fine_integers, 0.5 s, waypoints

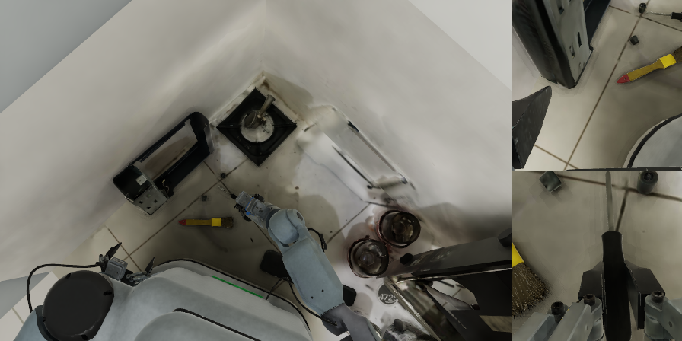R 281 104 43, 12 56 -82, 98 -19 0, 16. L 34 297 266, 70 0 -71, 0 -100 0, 101. Camera 202 10 1358, 15 6 -99, 37 -93 0
28126,10387,4291,-20686,-17018,-6601,1611,3418,29674,26567,-29033,-28,-11942,10140

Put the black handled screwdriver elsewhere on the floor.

25412,9003,6452,-19761,-17745,-6444,0,3420,29672,26564,-29036,-39,-11910,10140
